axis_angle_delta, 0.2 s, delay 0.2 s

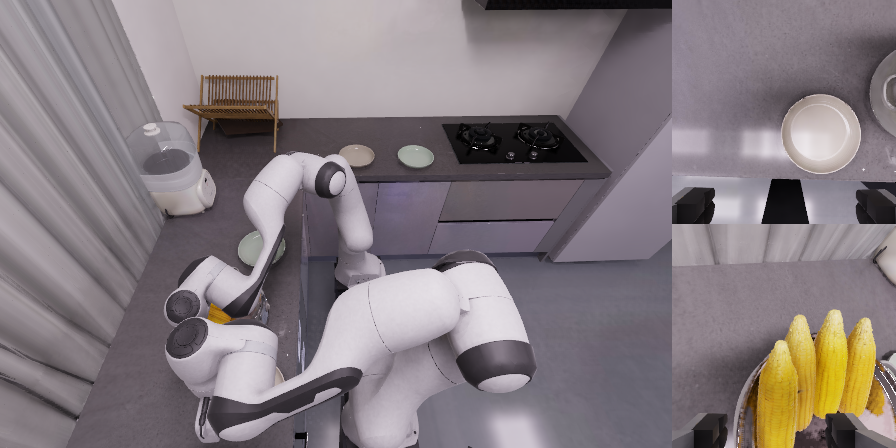R 490 65 233, 29 -38 -88, -36 -89 27, 55. L 333 303 323, 2 2 -100, 1 -100 -2, 78. Camera 95 530 1119, -2 -68 -74, -100 3 0

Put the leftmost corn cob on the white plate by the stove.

right position: 0.3 -0.5 -0.8; rotation: -0.05 -0.99 0.13 2.3; gripper: 5.5
